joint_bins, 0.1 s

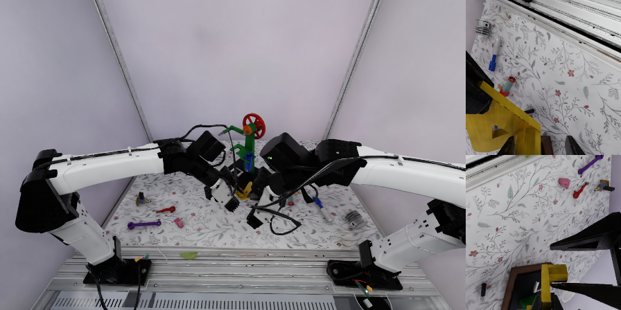R joints 72 83 82 -51 1 -89, 132 -39 255, 24 57 -78, 28 73 62, 7. L joints -58 93 81 -43 24 88, 160 8 218, -5 -67 -74, -44 68 -58, 39. Camera -176 4 666, 77 2 -64, 1 -100 -2

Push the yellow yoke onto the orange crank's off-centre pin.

124 123 120 137 124 133 0 130 121 121 136 130 122 107
